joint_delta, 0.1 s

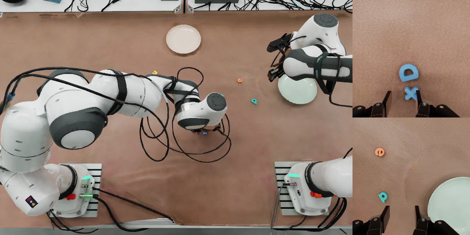R joints 13 -4 2 -144 -1 140 -9, 442 -404 154, 0 1 -100, 41 -91 -1, 44. L joints -46 40 -24 -104 20 138 -86, 222 -72 25, -1 2 -100, 6 -100 -2, 42. Camera -36 52 1027, 32 1 -95, -1 -100 -1

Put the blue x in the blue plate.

R500500500500500500500499 L489522508521507512489501
